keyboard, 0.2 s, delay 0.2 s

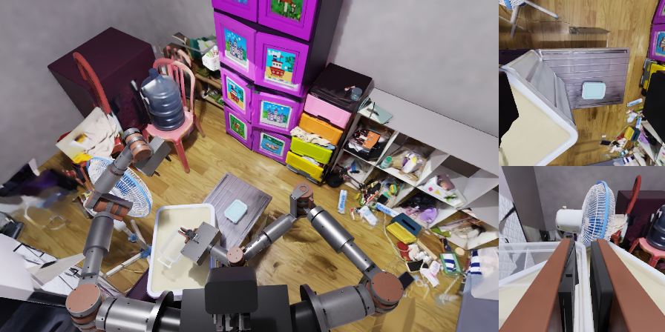R -270 1073 382, -83 23 51, 53 1 85, 7. L -377 996 647, 6 98 20, 53 -20 82, 71. Camera 1548, 0 84 54, 100 0 0

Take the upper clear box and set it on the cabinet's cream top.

R> d1 f5 w2 x7
